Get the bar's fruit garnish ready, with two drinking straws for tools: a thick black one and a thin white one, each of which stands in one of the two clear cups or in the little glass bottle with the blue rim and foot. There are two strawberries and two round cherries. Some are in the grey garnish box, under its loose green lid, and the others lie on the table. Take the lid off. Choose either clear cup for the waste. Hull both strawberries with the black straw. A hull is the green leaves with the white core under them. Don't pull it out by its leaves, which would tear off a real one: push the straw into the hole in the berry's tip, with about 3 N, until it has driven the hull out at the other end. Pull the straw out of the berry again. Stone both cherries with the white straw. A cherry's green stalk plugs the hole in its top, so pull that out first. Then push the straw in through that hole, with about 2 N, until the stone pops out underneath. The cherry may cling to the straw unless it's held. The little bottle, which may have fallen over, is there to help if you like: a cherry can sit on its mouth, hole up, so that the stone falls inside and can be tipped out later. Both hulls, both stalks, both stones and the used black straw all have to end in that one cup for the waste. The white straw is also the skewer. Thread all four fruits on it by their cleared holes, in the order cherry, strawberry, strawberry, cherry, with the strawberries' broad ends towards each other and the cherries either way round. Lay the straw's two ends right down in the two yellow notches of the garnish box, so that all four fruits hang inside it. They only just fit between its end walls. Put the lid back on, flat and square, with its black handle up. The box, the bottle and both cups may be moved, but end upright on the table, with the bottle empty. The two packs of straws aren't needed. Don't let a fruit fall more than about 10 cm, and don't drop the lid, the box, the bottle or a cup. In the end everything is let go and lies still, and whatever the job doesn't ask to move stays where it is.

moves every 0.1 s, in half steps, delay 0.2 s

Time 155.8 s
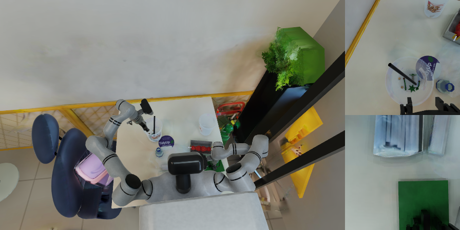C559 R564819341506600502478499598035e611725337 L455763388517597518546509412051e414704334

R502504501499500497464
R503504502499500497478
R504504501498502499489
R504504501500502500489
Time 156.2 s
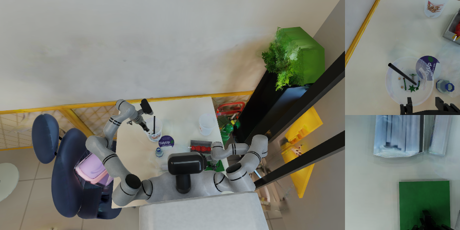C559 R564819341506600502478500598012e610725337 L455763388517597518546509412051e414704334

R504504501501502498489
R504502501
R504502501
R504504501
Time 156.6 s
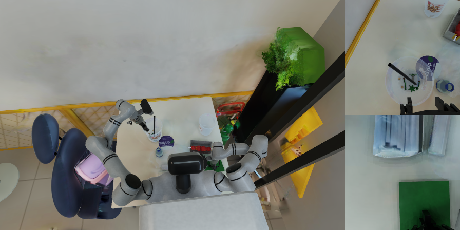C559 R564819341506600502479499598012e610725337 L455763388517597518546509412051e414704334

R504504501
R504502501
R504502501
R504504501
R504504501
R504482501
R504462501
R502436501
R504418501
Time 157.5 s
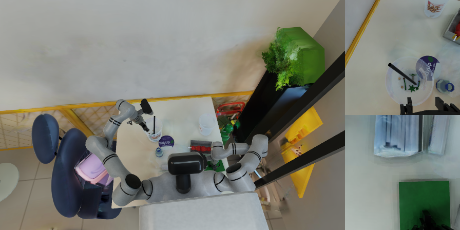C559 R564816341507600502479499598012e610723338 L455763388517597518546509412051e414704334

R498428525501512496490
R492442549501526491490
R487468568502526494490
R486492570501518498490
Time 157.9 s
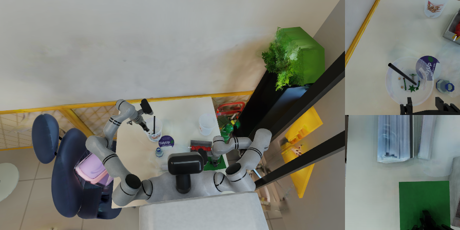C559 R563801345509600501489500599012e609715343 L455763388517597518546509412051e414704334

R487500568501518498490
R489500543499512497490
R488500537499508502490
R487502542498508503490e487510506
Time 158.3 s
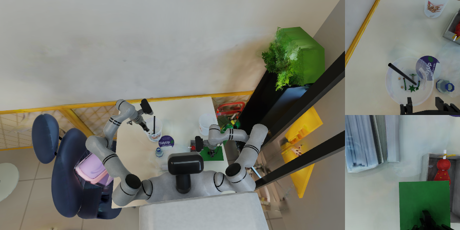C559 R561800358511599502500498600012e604713347 L455763388517597518546509412051e414704334

R489502546501510503490e484510506
R490502534499508502490
R491502528
R490502522499504502490
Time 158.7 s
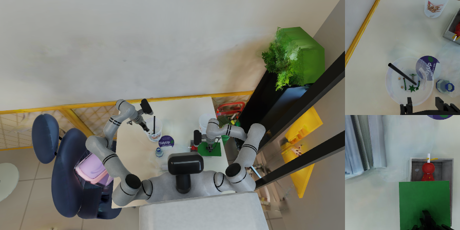C559 R559800367509600501505499600012e601714349 L455763388517597518546509412051e414704334

R490504512
R487506506499504502490
R485506505
R487506506499502502490
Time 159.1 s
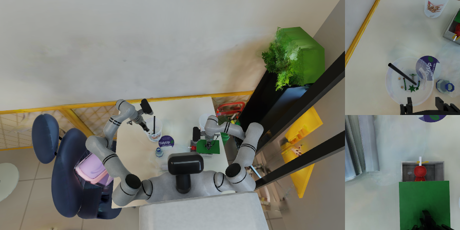C559 R557800369508600500507499600012e599714350 L455763388517597518546509412051e414704334

R487508506
R491506503
R494504501
hold
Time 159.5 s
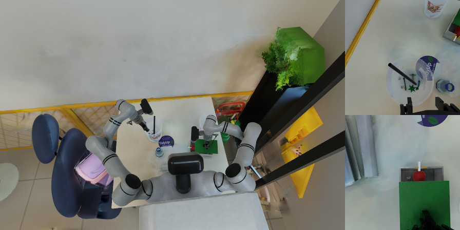C559 R554801370507600500507500600012e597715351 L455763388517597518546509412051e414704334

hold
hold
hold
hold
hold
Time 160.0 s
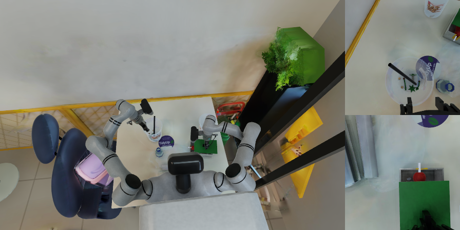C559 R554801370507600500507500600012e597715351 L455763388517597518546509412051e414704334

hold
R496502499
R490504501
R486504500
R484504502
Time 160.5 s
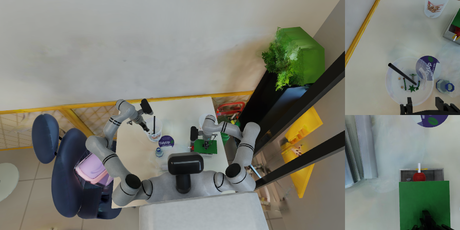C559 R553802370507600500508500600012e596716351 L455763388517597518546509412051e414704334

R490502501
R491502499
R488504500
R487504501
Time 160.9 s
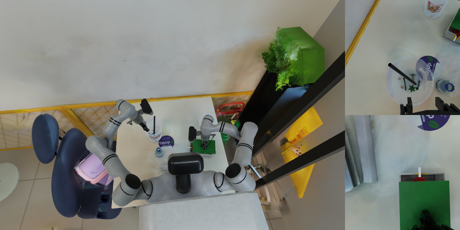C559 R551802371507600500508500600012e594716352 L455763388517597518546509412051e414704334

R487504501
R490502501
R490502501
R488502500
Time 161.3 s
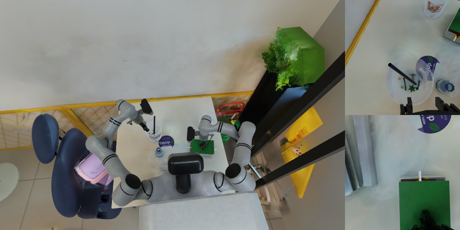C559 R549803371507600500507500600012e591717353 L455763388517597518546509412051e414704334

R491502499
R497504501
R502506501
R500506500
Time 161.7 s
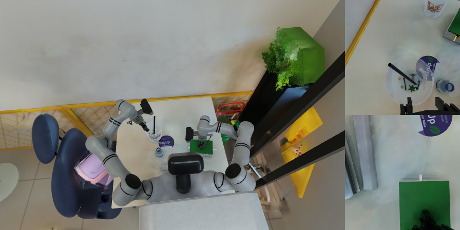C559 R547804371507600500508500600012e590717353 L455763388517597518546509412051e414704334

R501508498
R501508498
R501508498
R500504500
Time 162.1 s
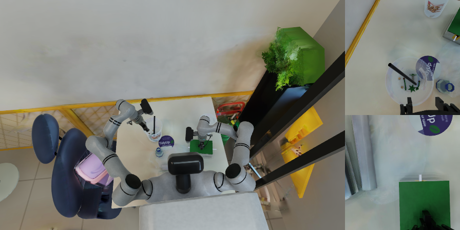C559 R547805371507600500508500600012e590718353 L455763388517597518546509412051e414704334

hold
hold
hold
R500500500500500500525
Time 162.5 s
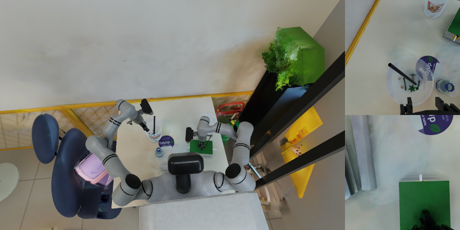C559 R547805371507600500507500600012e590718353 L455763388517597518546509412051e414704334

R500500500500500500525
R500500500500500500519
hold
hold
hold
